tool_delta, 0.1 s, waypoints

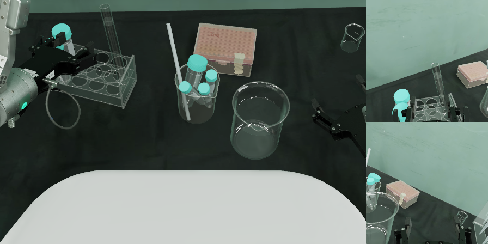R 245 692 528, -34 8 94, 88 -33 35, 71. L -187 686 630, 42 31 85, 91 -8 -41, 50. Camera 839, 0 82 57, 100 0 0

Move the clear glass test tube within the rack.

R503492492501499500500 L521513522491494488490
